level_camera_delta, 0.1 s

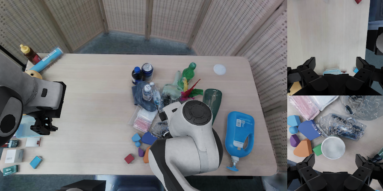R 142 718 94, 2 100 -5, 91 0 42, 85. L -275 555 143, 2 100 -2, -2 -2 -100, 85. Camera 854, 2 93 36, 100 -2 0

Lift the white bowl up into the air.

R498502500500500500500
